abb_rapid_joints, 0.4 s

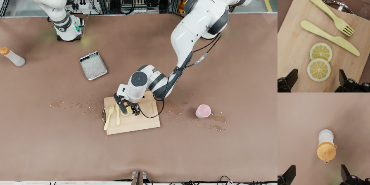R joints -27 -10 -27 -136 -2 115 5, 253 -856 223, -11 19 -98, -82 -58 -2, 85. L joints -37 61 -12 -59 8 131 13, 598 -47 61, 10 -17 -98, -86 -51 0, 80. Camera 861 26 1043, -34 -2 -94, 0 100 -2
T_ROB_R: MoveAbsJ [-26.9,-10.1,-26.6,-136.1,-2.2,114.9,4.7], vmax, fine, tool0;
T_ROB_R: g_MoveTo 85.2;
T_ROB_L: MoveAbsJ [-36.8,61.1,-12.2,-58.5,8.5,130.8,13.4], vmax, fine, tool0;
T_ROB_L: g_MoveTo 80.0;

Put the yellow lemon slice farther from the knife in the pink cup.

T_ROB_R: MoveAbsJ [-27.5,-6.0,-28.1,-131.3,-1.8,113.3,2.1], vmax, fine, tool0;
T_ROB_L: MoveAbsJ [-36.9,61.5,-12.2,-58.1,8.5,131.1,13.3], vmax, fine, tool0;
T_ROB_L: g_MoveTo 80.3;
